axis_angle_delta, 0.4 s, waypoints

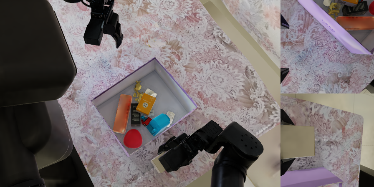R 286 -187 85, -49 -4 -87, -20 98 7, 50. L 246 258 181, -10 -14 -98, -82 57 0, 70. Camera 173 -221 955, 13 31 -94, 92 -39 0

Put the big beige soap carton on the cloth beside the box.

right position: 0.0 0.1 -0.8; rotation: -1.00 -0.04 0.01 3.4; gripper: 0.8
left position: 0.0 -0.1 -0.1; rotation: 0.41 -0.46 -0.79 0.5; gripper: 7.0
